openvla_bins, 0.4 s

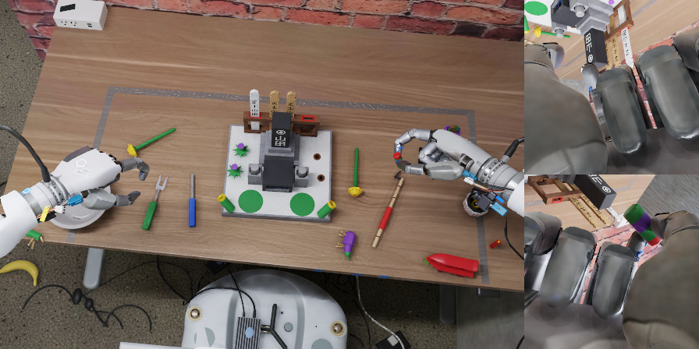R 262 -32 1060, -91 22 36, -6 79 -61, 11, tips -20 -153 235, -19 -171 236, -2 -142 143, 18 -144 136, 36 -150 126. L -245 22 1092, 45 26 85, 27 -95 15, 23, tips -45 147 230, -43 176 230, -14 143 136, 7 145 130, 26 152 122. Camera 1352, 0 -38 -92

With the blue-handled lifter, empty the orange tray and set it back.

150 118 141 130 98 177 12 128 128 128 128 128 128 128 128 128 128 128 128 128 128 128 137 141 141 160 98 166 68 128 128 128 128 128 128 128 128 128 128 128 128 128 128 128
